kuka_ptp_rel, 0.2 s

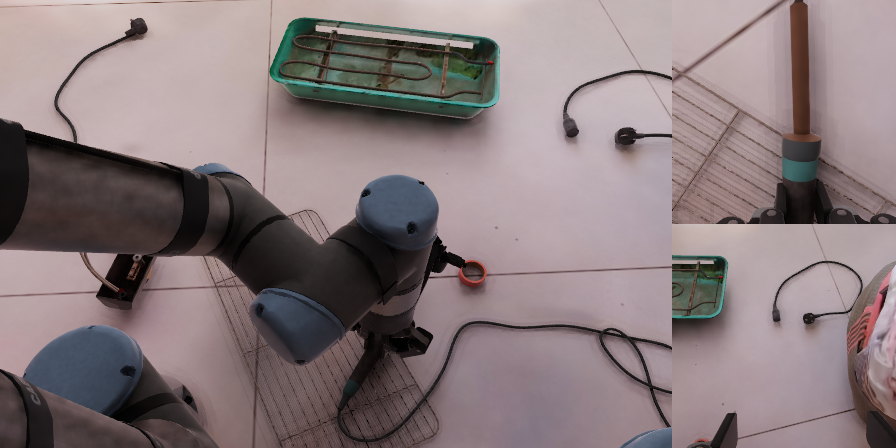R joints -71 -53 -111 -77 81 16, 375 -337 432, 50 1 -86, 1 -100 0, 87. L joints -124 -82 -147 -40 90 -14, 171 2 26, 0 0 -100, -35 -94 0, 23. Camera -126 4 715, 58 11 -81, 19 -98 0

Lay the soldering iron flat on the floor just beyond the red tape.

L: PTP_REL {A1 -0.13, A2 3.28, A3 1.87, A4 -5.19, A5 -0.01, A6 -0.13}
L: GRIP(0.4)
